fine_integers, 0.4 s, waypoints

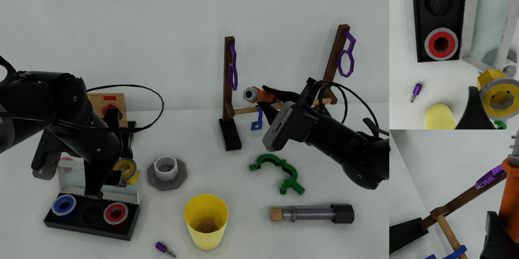R 500 -94 165, 81 58 -1, 35 -47 81, 22. L 359 173 134, 26 -15 -95, 95 -13 28, 45. Camera 10 33 579, 70 2 -71, -1 -100 -4
50023,-9428,16472,14801,14724,20336,2178,35941,17300,13383,21597,18520,1445,4513

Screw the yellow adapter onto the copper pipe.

50033,-9439,16469,14813,14707,20330,0,40398,2031,23326,16213,16286,735,0
